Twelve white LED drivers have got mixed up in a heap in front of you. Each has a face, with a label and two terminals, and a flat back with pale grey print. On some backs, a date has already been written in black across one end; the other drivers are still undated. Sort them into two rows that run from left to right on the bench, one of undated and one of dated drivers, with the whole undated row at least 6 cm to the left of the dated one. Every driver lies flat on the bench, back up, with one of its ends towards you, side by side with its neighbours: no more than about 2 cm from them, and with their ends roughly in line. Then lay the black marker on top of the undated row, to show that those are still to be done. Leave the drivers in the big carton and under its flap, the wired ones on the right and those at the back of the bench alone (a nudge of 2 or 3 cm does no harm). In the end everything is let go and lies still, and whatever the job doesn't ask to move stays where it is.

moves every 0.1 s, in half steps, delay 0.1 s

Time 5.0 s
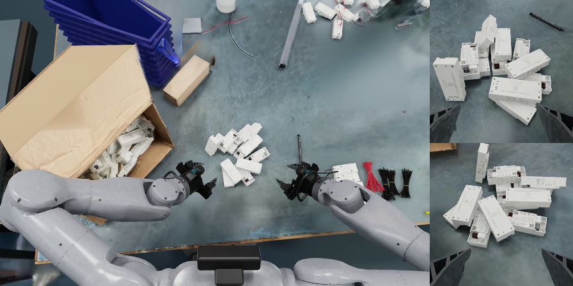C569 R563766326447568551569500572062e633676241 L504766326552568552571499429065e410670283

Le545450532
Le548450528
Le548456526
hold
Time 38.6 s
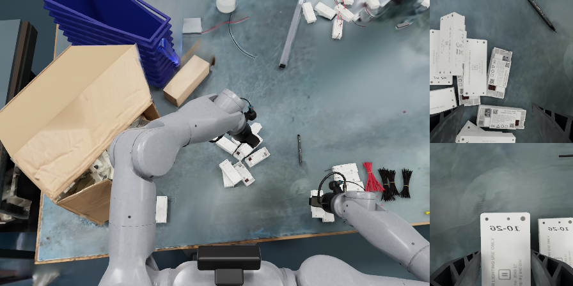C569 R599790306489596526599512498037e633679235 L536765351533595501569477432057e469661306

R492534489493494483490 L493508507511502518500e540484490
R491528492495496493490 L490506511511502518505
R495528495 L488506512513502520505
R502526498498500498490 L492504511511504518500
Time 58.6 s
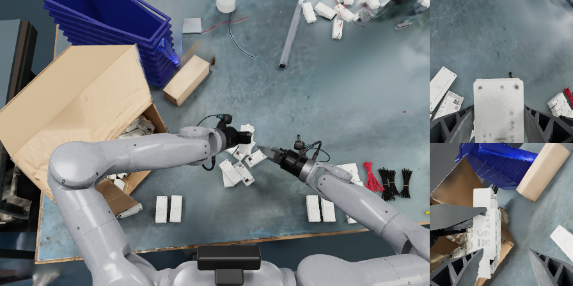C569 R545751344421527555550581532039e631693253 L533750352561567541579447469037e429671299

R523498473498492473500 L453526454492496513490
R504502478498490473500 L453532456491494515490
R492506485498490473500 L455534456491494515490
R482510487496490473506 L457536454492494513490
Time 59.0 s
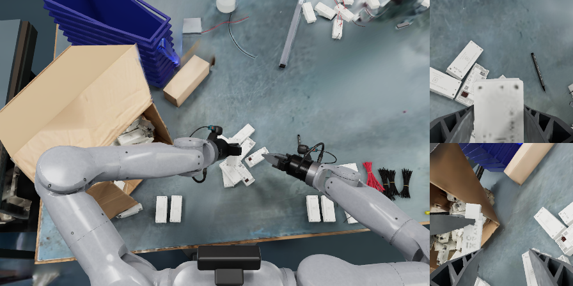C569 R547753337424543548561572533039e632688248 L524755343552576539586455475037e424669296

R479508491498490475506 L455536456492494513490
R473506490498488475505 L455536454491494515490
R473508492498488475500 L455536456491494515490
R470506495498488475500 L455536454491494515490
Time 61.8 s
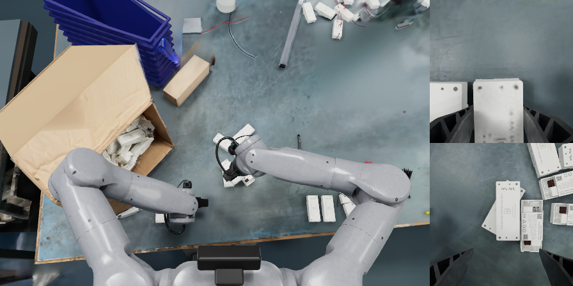C569 R526767328490599514580500560057e606690294 L485801305500598522600500501037e428683299

Re497476506 L499510496
Re497476506 L498506498498500502514
R503496509 L498504498498500500505
R499498506
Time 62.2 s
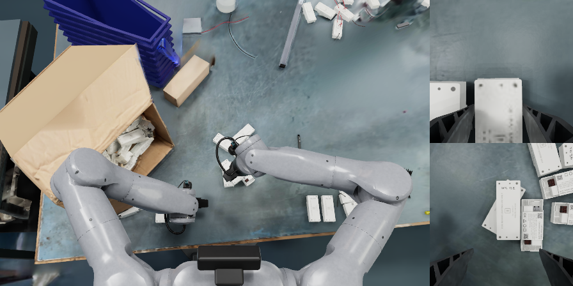C569 R526767328490599514580500560057e606688294 L485802305500598521600500501042e428684299

hold
R501498504 L499502496
R501498504 L499502496
L499502496
L499502496
L499502496
hold
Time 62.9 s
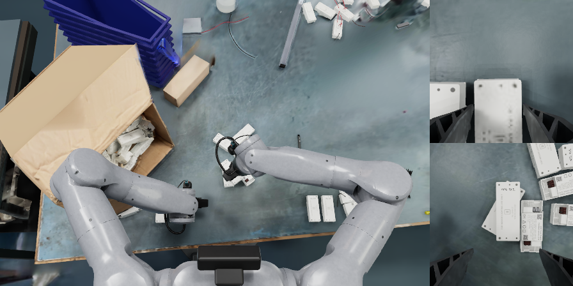C569 R526767328490598514580500560057e605688294 L485803305500598521600500501042e428684299

hold
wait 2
R499524504
R497548508
R494564501
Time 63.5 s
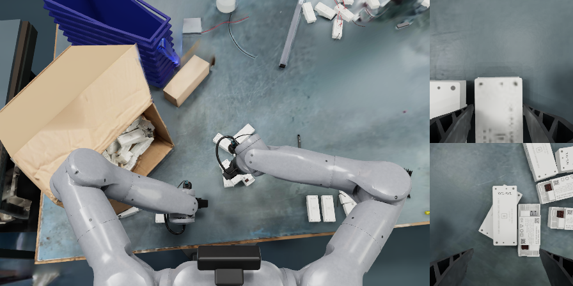C569 R526770330490598515580499559057e605689295 L485803305500598521600500501042e428684299

R492564499
R492564501e480518511
R492564501e478514513
R493560505
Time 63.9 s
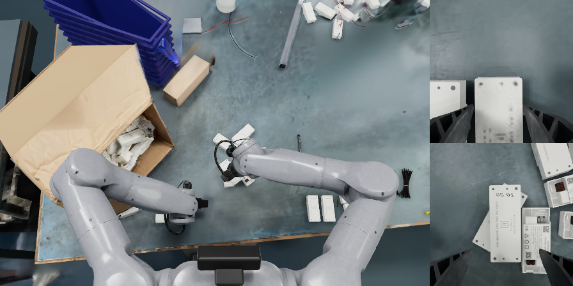C569 R525782331489598515581500559057e602694296 L485803305500598521600500501042e428684299

R491562503
R492554499
R494546497
R494532499
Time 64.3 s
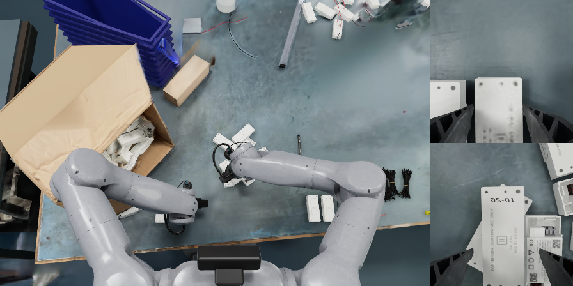C569 R524793333490598515581500559057e598698297 L485803305500598521600500501042e428684299

R496522497e487498508
R496512497500500500464e491492507
R498502502500498500464
R498498500500498500478
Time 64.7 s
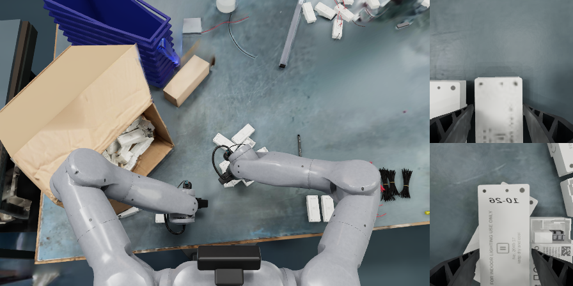C569 R523797333490598514581500559041e596699298 L485803305500598521600500501042e428684299

R500500500500500500485
R500500500500500500485
R498500500500500500485
R498478500
R498458500
R515430494
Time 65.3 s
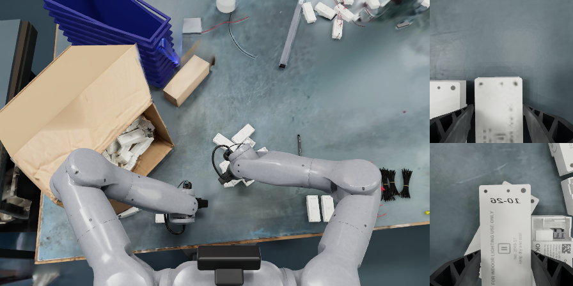C569 R523795332490599513581501559037e597697298 L485803305500598521600500501042e428684299

R535414485
R550416482
R556422481
R536454488e536462476
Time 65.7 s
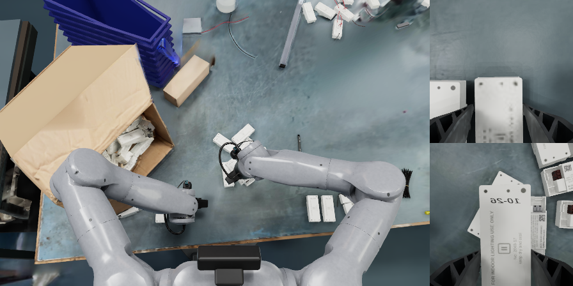C569 R530780328489599513580501560037e605690294 L485803305500598521600500501042e428684299

R514482502e511478494
hold
hold
hold
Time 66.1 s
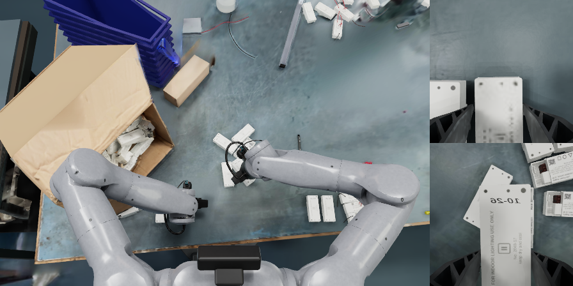C569 R533776328489598514581500559037e610686291 L485803305500598521600500501042e428683299

hold
R520504487500506500490 L500472500
R543510475500514500490 L500444500
R562514468500520498490 L507432509502504500500
R567514464498520500490 L514432516502508500500
R569514463498518500490 L528446527502512498500
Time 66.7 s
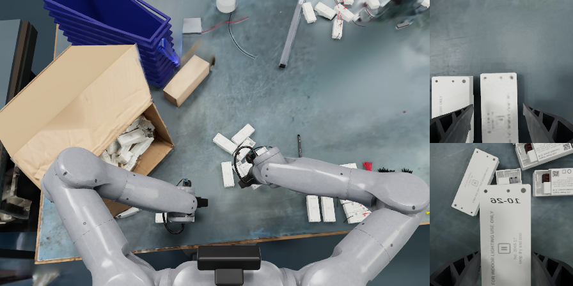C569 R541777323491598516586500551037e615686285 L485793304500598520600500499042e426678298

R569516465500520500490 L543458537504516499500
R567516462498520500490 L550470541504518499500
R567516460498520500490 L552476543504518499500
R567516462500520500490 L552482543504518499504
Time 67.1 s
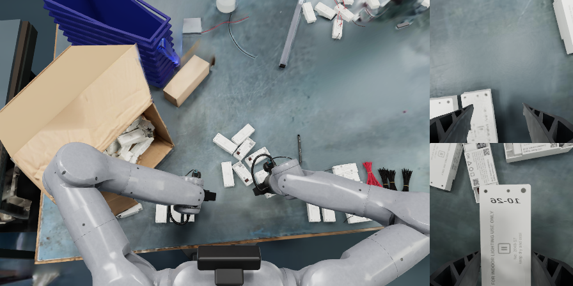C569 R554780317493598517592500539037e624686273 L493786310503598521599500487042e429672299

R567516460498520500490 L554484543504518499500
R567516460498520500490 L556486544504516499500
R567514462498520500490 L556486544502516498500
R565518460498522500490 L556486542502518498500
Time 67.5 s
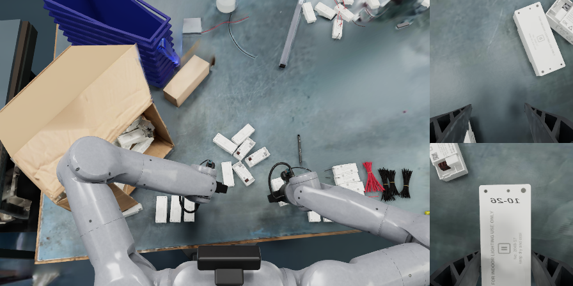C569 R567783310495598518596500527037e630685259 L503783318506597522597499475045e437671303

R563520462498522500490 L554486541504518499500
R557526461498520500490 L554486541504518499505
R554530464498520500490 L556486542502516498505
R548544467498520500490 L556486544502516498500
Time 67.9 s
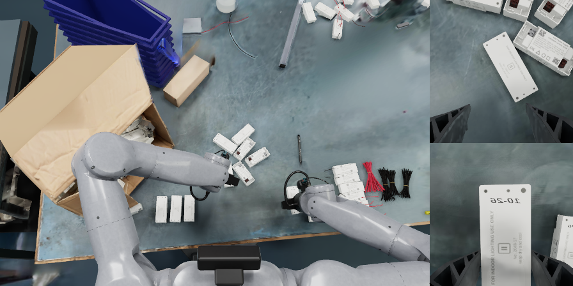C569 R579787303497598518599500513037e632684248 L514781326510597522593499462048e444671305

R545556475498520498490 L556486542504518499500
R528556480496512499490 L554488539504518499500
R512550488498506500490 L555488537502518498500
R507538495 L552488539502516498505
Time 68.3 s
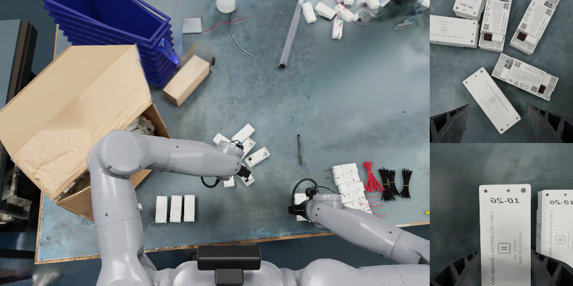C569 R586796300499598518600501501037e633685246 L524779334513597522587499450049e452671307

R505532493 L551488537502516498505
R503524496 L545490532502518498500
R501518496 L540490529502518498500
R500510498498498500514 L535492524502516498500
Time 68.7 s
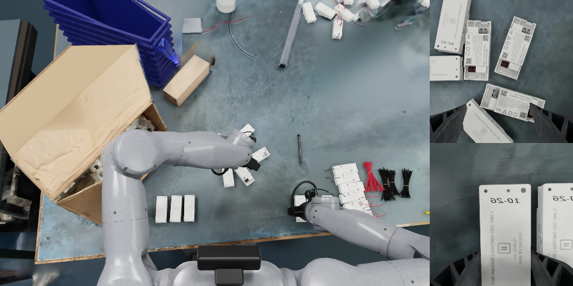C569 R587802299500598518600500501037e632686249 L533777340517596521579499439054e459671308

R500506498 L531492521502516498500
L528492517502516498505
R500502498500500500492 L526492516502516498505
R500502498500500500491 L516496511502510498500
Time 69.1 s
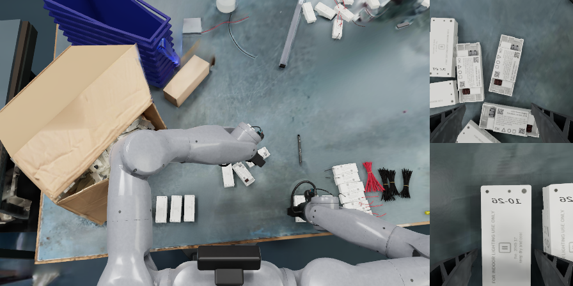C569 R586803299499598518600500501048e632687250 L539776344520596520571499430057e463672308

R503502496498500500494 L513496508502510498500
R503502496 L515496509500512498500
L511496508500508500500
L509498508502510500500
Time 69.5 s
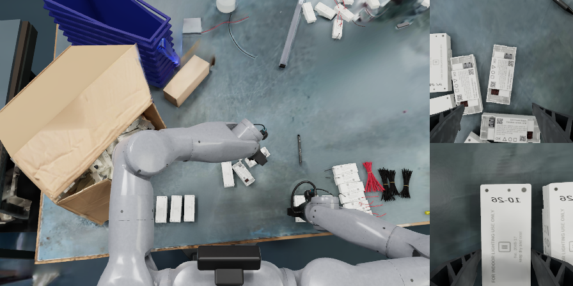C569 R587803299499598517600501501041e632687250 L541775346523596519565499424058e465672308

L511498506502512500500
L507498507500510500500
L509498506502514498505
L509498508502516498505
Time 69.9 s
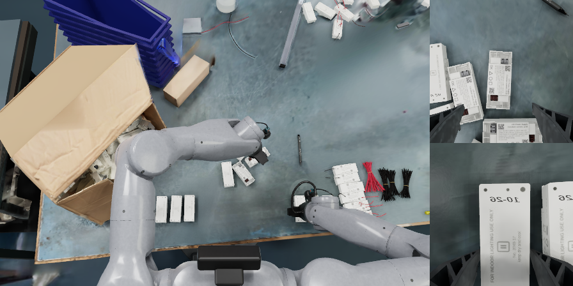C569 R587803299499599517600500501041e632687250 L543774347525595517559499419059e466672308

L505500505500508500500e514490498
L501500504e512490498
L501498504
L501496504
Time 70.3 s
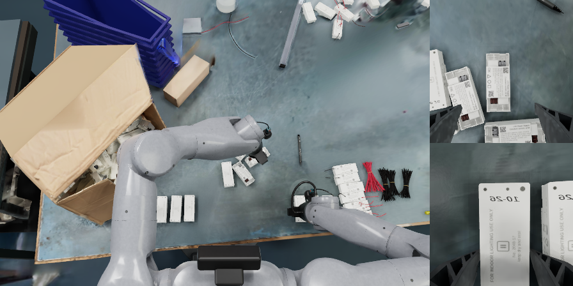C569 R587803299499599517600500501041e632686250 L544775347526595516554499416062e468672308

L502496502
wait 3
R500474500 L511524506502500500494
R500446500 L518552511502500500494
R499436506505502505500 L521570508
R499440508508504511500 L521572508
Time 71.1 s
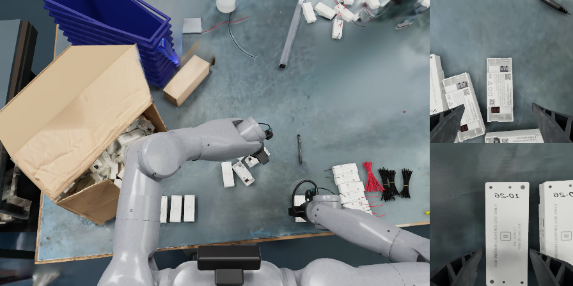C569 R586797298499599516600501502041e633685245 L546781349526595517554500416058e472676308

R498450510511508520500 L521572508
R497456516512510524500 L519570507
R497462516512510526500 L515558507
R495464519512508526500 L513548506
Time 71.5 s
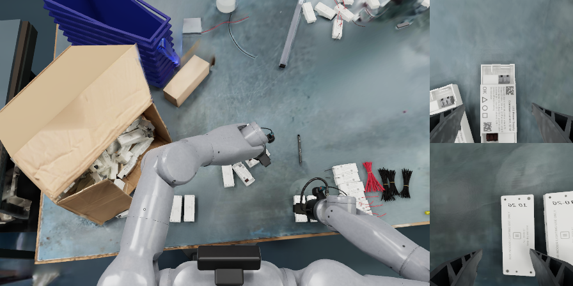C569 R584787300484596523599517498041e633682233 L550794351526595517554500416057e479687307

R497466520512508526505 L511536506
R496466522512508526505 L508530503
R496468522512510526505 L506522503
R496470524512510526500 L504518503
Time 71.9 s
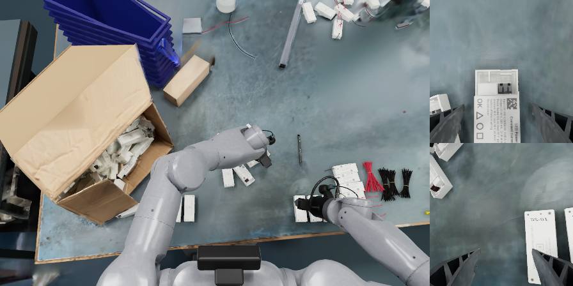C569 R581780304466589531593537496045e632680225 L552801352526595517554500416057e484694305

R494470523512508526500 L504508501500500500466
R492470521512508526500 L502504500500500500466
R492472521512508526500 L502500500500500500479e490512500
R492472521510508526500 L500500500500500500486e490514500
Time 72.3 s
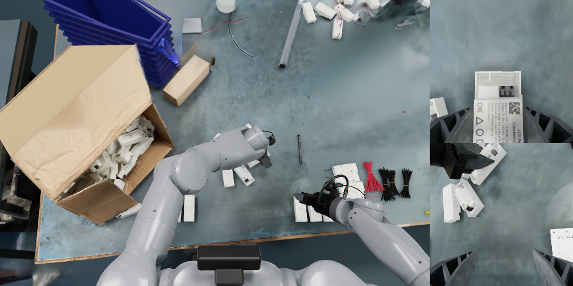C569 R579774308452578539584553496047e631680221 L553803353526595517554500416038e485696304

R492472523510508526505 L501476496498498498486
R492472523512508526505 L500450498498500500486
R491474521512508526500 L506430503492498489490
R488474522510508528500e503498517 L506426503485494479490
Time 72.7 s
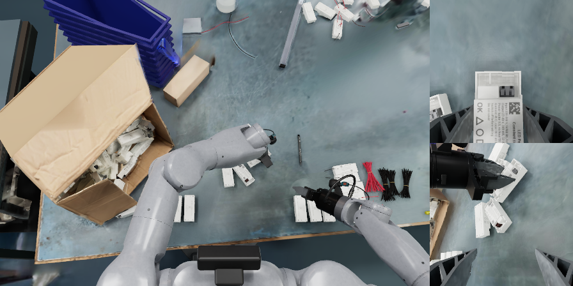C569 R576767313439562549570572497051e631681221 L553797351527595515554498416038e481693306

R486474522510508528500e504498523 L504424499480494474490
R487476518510506526500 L509424493478494474490
R485476518510506526505 L512426490478494474490
R487478518510506526505 L514428488478494472490
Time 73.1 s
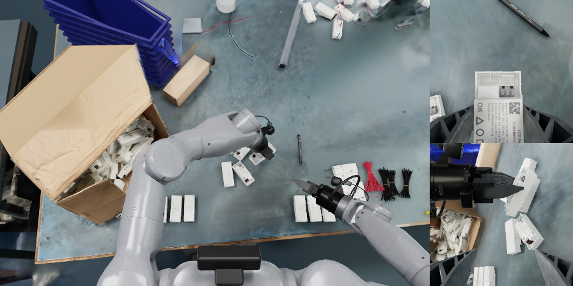C569 R573761318431544557553585500052e632681225 L555782350543590502555476420038e472687308

R487478518512504528500 L514430486476492472490
R487480516512506526500 L512430486476492474490
R488484514510506526500 L515436484478494474490e473484502
R488484512510504528500 L514442486478494472490e478490500
